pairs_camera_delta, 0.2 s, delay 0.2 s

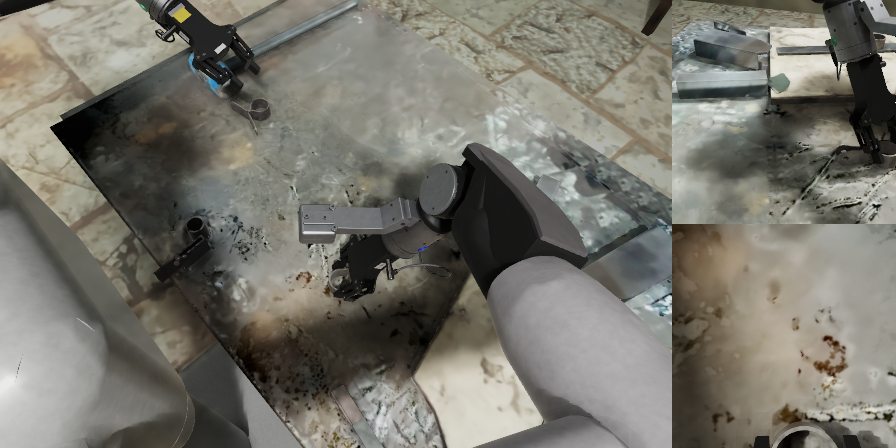R 9 83 716, -50 46 74, -5 -86 50, 38. L -147 -238 736, 74 65 16, -54 72 -42, 36. Camera 689, 0 -50 -86

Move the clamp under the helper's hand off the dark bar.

R: position x=+1 y=-1 z=+0 rotation rx=+0.1 ry=-0.1 rz=-0.2 grip=+13 | L: position x=+0 y=+0 z=+0 rotation rx=+0.0 ry=+0.0 rz=-0.1 grip=-1
